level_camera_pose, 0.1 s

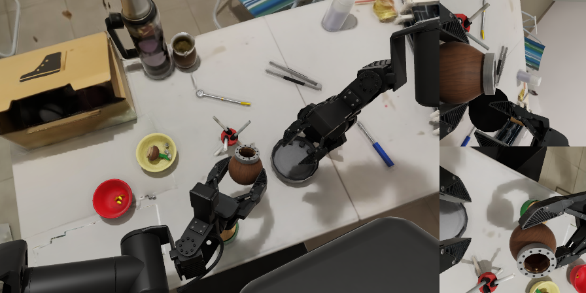R 173 662 209, -38 88 -28, -60 -1 80, 51. L 64 672 175, 49 33 81, 87 -26 -42, 80. Camera 862, 0 95 31, 100 0 0
R543666302462588472440499580051 L516668294549533581587474458080

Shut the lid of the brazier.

R546663307463589473438498579050 L519669294548535580587470461038
